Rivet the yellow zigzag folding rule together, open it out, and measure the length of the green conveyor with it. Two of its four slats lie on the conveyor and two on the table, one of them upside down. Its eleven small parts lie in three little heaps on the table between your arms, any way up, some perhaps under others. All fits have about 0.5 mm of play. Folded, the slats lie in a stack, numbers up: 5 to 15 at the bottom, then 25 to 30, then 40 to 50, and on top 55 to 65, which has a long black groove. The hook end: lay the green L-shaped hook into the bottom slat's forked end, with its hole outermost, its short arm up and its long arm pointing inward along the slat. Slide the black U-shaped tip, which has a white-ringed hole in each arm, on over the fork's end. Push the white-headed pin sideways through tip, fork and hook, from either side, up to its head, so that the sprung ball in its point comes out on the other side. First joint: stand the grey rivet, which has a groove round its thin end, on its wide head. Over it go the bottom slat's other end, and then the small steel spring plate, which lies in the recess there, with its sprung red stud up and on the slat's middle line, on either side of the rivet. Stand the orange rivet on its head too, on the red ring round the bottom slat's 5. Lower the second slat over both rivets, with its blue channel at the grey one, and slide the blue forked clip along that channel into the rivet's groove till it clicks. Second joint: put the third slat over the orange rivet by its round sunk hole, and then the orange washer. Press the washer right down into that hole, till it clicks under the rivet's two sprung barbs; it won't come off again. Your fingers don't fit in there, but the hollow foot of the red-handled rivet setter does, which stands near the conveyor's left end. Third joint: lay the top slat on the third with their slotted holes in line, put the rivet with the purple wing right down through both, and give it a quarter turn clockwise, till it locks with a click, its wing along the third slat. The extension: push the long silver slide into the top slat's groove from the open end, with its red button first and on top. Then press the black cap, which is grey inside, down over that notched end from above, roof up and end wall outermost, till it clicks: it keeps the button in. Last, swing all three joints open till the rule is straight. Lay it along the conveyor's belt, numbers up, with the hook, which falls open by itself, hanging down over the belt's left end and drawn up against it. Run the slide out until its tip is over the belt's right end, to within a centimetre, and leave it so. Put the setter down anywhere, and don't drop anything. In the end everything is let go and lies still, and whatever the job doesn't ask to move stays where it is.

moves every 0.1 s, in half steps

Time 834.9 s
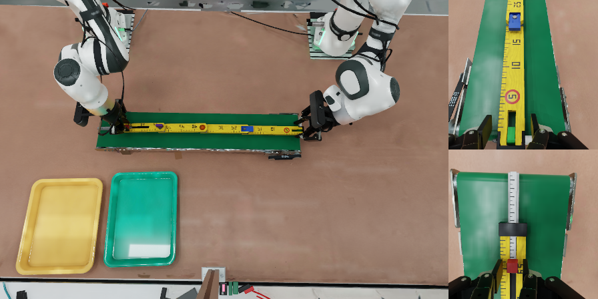C571 R411738355506600500501499600029e376599442 L571739349446584501503501600053e614601435

R494416500 L544430501
R490402502 L544416505
R486412504 L532422511
R484430506 L524436520504498506500
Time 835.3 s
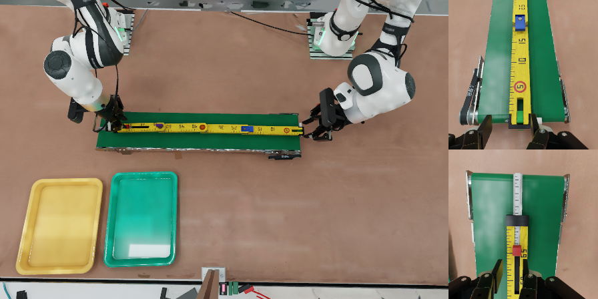C571 R412728354508600501500499600029e374597447 L577731346447584499503503600053e618599438

R482454506 L516458524504498504500
R484472506 L510472524
R484484506 L506480524
R484486504 L506484520
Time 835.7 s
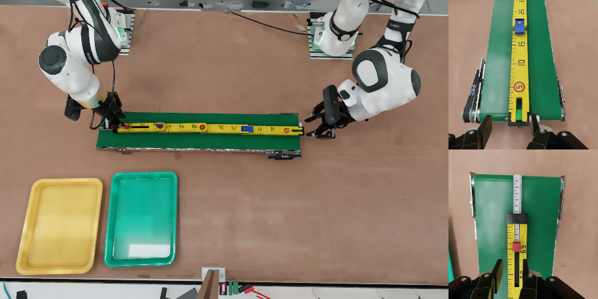C571 R412725354509600500500500600029e373597449 L577729347446584499503503600053e620598440

R484486504 L506484520
R484486504 L506482518
R484486504 L504482516
R490486504 L502484512
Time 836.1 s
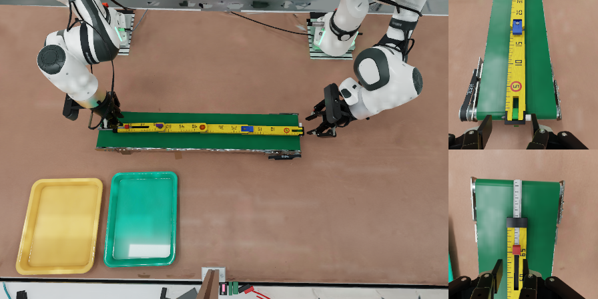C571 R410725354507600500500500600029e373597450 L578727349446584500502501600053e621597442

R496490504 L500490508
R500496504 L498496504
R502500504
R502504504 L498506498
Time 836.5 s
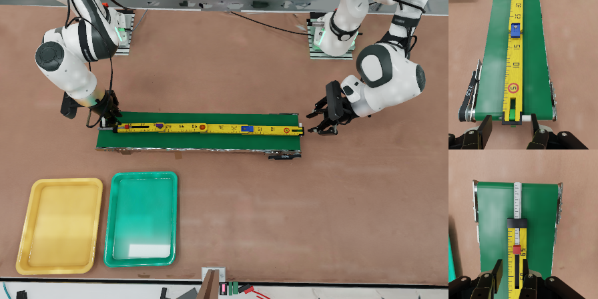C571 R410723354506600500501500600029e372596451 L578726350445583500502501600053e623597443

R502506504 L498506496
R500506504 L500506496
R500504502 L502506494
L502506494
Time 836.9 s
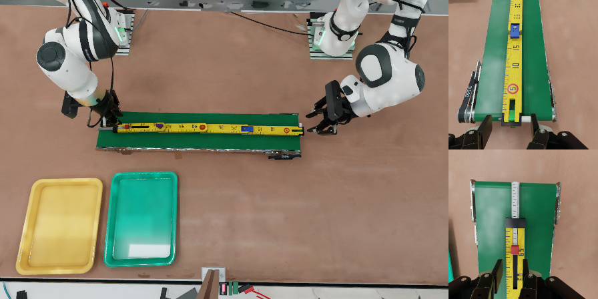C571 R410724355506600500501499600029e372596451 L578726350445583501502501600053e623597443

L502506494
L502506496
L500506496
L500506496
L500506496
L500506496
L500504496
L500504494
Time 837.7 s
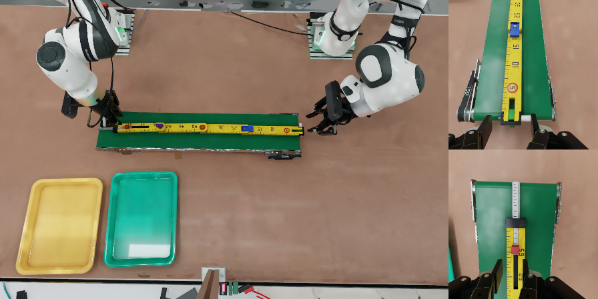C571 R410724355506600500501500600029e372596451 L578727350445584501502500600053e622597443

L500502494
L500500494
L500498492
L498498494
L498498494
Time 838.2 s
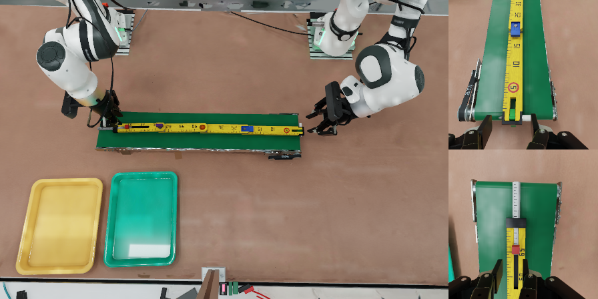C571 R410724355506600500501500600029e372596451 L578727350445584501502501600053e622597443

hold
hold
hold
hold
